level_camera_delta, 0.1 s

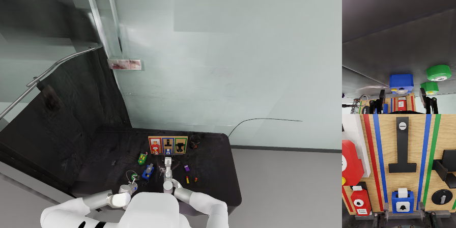R -12 1100 581, 0 15 99, 100 0 0, 55. L -191 1135 413, 25 77 59, -92 0 38, 67. Camera 1186, 1 74 68, 100 -1 0

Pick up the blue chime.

R500500500500500500501 L506515512500500500501
